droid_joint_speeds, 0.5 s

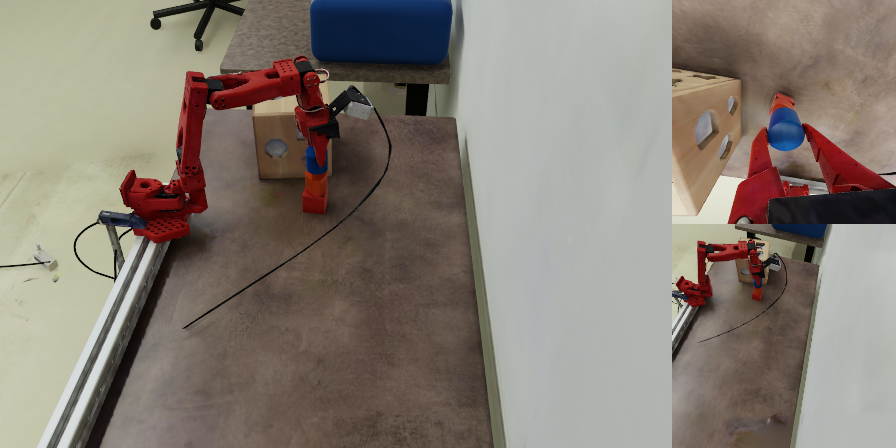R joints -25 16 -16 85 92, 214 103 114, 9 3 -100, 40 -91 1, 36. Camera 341 -739 728, -8 74 -67, 99 11 -1

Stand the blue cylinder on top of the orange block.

[0.00, 0.02, 0.13, -0.15, 0.01, 0.80]
